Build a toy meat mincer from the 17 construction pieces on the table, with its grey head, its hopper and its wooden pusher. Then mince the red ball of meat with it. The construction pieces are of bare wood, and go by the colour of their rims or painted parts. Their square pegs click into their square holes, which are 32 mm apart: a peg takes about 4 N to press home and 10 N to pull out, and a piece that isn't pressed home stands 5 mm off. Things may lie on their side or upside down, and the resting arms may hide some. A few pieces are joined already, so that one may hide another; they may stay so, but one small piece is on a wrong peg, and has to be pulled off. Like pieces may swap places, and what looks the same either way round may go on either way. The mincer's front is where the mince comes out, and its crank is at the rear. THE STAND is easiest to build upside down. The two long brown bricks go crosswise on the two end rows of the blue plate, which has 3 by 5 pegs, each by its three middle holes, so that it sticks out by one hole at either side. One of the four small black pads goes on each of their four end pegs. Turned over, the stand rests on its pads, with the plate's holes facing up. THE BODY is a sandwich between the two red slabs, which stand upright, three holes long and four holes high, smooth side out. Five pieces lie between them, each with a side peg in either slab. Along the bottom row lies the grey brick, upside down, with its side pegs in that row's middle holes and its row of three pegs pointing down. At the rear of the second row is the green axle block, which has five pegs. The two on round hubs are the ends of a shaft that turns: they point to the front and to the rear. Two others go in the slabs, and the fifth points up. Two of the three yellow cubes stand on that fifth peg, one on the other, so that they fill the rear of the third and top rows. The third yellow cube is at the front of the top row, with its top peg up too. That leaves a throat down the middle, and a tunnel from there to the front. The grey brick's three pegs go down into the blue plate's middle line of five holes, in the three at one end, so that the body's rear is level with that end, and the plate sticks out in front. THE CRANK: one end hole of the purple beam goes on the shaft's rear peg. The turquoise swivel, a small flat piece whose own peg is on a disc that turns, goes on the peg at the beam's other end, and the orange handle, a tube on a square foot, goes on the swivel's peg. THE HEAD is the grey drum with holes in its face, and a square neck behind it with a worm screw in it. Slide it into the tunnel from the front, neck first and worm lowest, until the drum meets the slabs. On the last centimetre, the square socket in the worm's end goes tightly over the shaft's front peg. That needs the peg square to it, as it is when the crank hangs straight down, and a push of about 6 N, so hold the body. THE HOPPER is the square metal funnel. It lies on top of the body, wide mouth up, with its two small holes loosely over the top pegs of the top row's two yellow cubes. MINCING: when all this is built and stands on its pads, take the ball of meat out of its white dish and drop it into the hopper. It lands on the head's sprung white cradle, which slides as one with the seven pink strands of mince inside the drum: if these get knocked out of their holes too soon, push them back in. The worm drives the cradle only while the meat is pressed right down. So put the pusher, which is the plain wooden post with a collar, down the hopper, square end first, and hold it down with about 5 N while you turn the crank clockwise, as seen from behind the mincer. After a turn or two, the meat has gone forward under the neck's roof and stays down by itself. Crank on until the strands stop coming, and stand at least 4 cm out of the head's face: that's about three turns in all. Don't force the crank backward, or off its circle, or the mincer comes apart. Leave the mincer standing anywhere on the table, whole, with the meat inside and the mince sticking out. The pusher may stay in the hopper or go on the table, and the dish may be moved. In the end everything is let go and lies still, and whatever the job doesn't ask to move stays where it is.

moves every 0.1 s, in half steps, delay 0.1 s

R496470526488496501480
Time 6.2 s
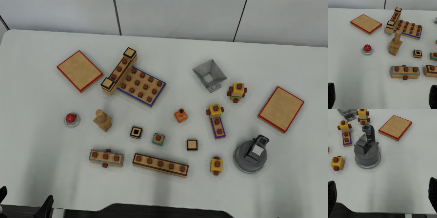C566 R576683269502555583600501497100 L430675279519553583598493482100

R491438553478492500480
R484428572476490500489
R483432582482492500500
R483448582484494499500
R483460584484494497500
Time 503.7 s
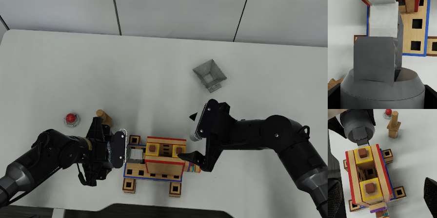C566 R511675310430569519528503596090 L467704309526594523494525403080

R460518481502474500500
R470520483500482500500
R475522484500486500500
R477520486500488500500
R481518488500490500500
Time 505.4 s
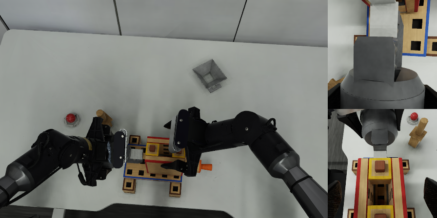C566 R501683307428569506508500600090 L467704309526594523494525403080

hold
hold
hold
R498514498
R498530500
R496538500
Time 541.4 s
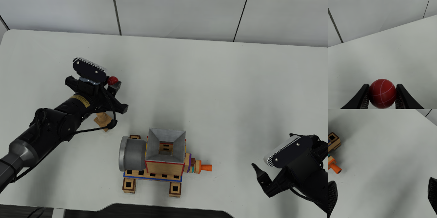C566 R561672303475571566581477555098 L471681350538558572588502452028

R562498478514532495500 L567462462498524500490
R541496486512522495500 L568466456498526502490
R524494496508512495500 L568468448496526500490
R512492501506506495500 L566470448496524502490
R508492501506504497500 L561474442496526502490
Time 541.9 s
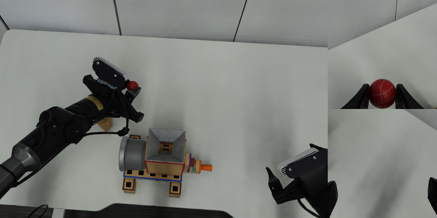C566 R569672299487568572587473541098 L485674342549559564579502438028

R508492503506504497500 L561476436494526503490
R506492503 L555478437496526502490
R504494502 L552482429494528505490
L549486423492530505490
L547490424492528505490
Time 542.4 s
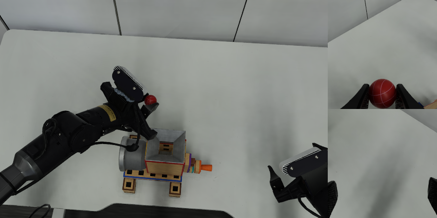C566 R571672300489567574588472539098 L496669330558562552566501425028

L541498420491530507490
L535504421491528507490
L528506425491526507490
L519504446492518505490
L513516461494512505490
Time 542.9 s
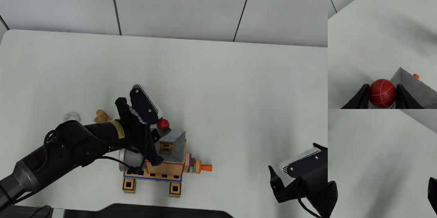C566 R571672300489567574588472539098 L502669315563568537552499414028

L507524471494510503490
L506530475496508502490
L504532478496508502490
L504526482496506502490
L505520484
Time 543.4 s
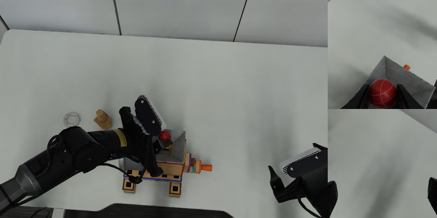C566 R571672300489567574588472539098 L503674310563571532547498412028

L505518486
L505520486498504500490
L503520488
L503516490498504500490
L503510492
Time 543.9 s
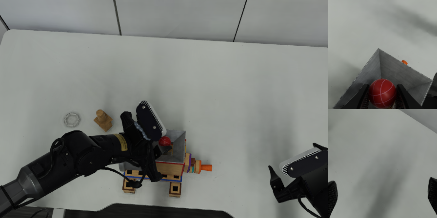C566 R571672300489567574588472539098 L503676308563572530545497411028

L503506494
L503506494
L503506494
L504506496
L504504496
L502502498
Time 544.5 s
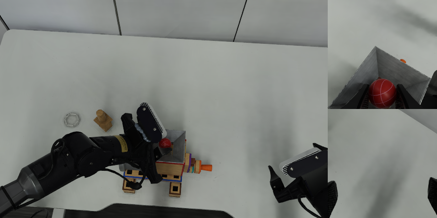C566 R571672300489567574588472539098 L503677307563572529545497411028

hold
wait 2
L500502500500500500514
L500502500500500500512
L500500500500500500510
hold
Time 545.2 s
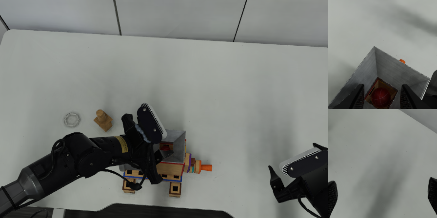C566 R571672300489567574588472539098 L504677307563572529544497410038

hold
hold
L490478497
L477456492
L462454519504490502500
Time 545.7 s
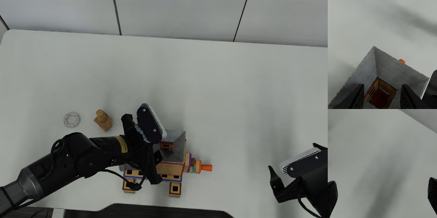C566 R571672300489567574588472539098 L503676306564572528544497410039

L452460548510480503500
L453476560512476503500
L452488569514474503507
L453492576518472500507
L451496581518472500500
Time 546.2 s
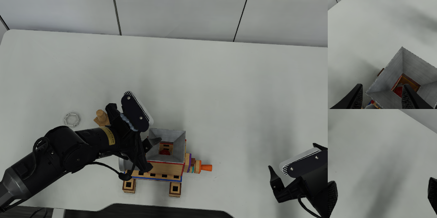C566 R571672300489567574588472539098 L495671314558571540554503416043

L445500581520472500500
L443504579520472500500
L441508578520472500500
L436508576520474500500
L434508574520474502500
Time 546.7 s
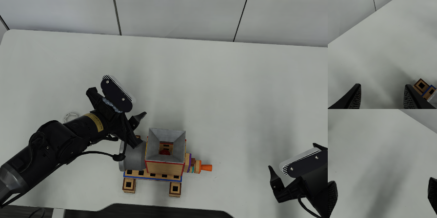C566 R571672300489567574588472539098 L485671329550564559569513428045

L432510572520476502500
L427516565520478502500
L425520559520480504500
L425524555518480502500
L442510547520486498500
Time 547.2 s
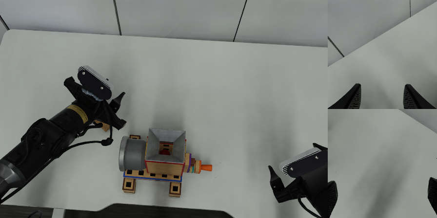C566 R571672300489567574588472539098 L471674342538555574579523443045

L459498540522492494500
L456514526516496497500
L445536519510494499500
L443550511504494504500
L448562499500500500500
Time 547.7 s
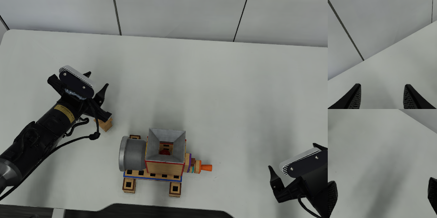C566 R571672300489567574588472539098 L460677348534545582582528450045

L451566488497504494500
L460564483495506492500
L473566470491510489500
L481570462487510485500
L486566459485510485500
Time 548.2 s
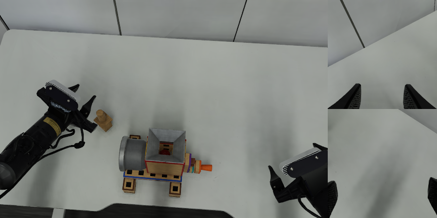C566 R571672300489567574588472539098 L451689345538546581582524448045

L494564454482510483500
L498556454480510484500
L502552456482510483500
L501540466485508487500
L506536479489504489500
